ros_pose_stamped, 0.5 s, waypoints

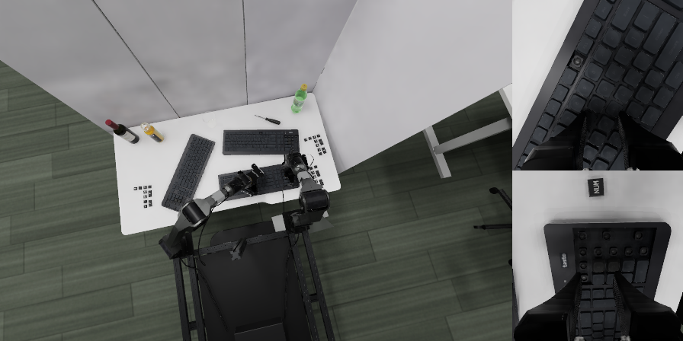R 254 -310 51, -4 0 -100, -100 1 4, 32. L 240 -107 26, 8 -14 -99, -86 -50 0, 33. Camera 49 -102 1230, 20 -4 -98, -19 -98 0
right_pose: {position: {x: 0.2538, y: -0.3097, z: 0.0509}, orientation: {x: 0.703, y: -0.711, z: -0.013, w: 0.013}}
right_gripper: {position: 0.0319}
left_pose: {position: {x: 0.2400, y: -0.1066, z: 0.0262}, orientation: {x: 0.864, y: -0.497, z: 0.069, w: 0.040}}
left_gripper: {position: 0.0326}

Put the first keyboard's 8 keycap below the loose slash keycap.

right_pose: {position: {x: 0.2527, y: -0.3097, z: 0.0412}, orientation: {x: 0.703, y: -0.711, z: -0.012, w: 0.012}}
right_gripper: {position: 0.0311}
left_pose: {position: {x: 0.2361, y: -0.1041, z: 0.0122}, orientation: {x: 0.863, y: -0.501, z: 0.058, w: 0.032}}
left_gripper: {position: 0.0312}
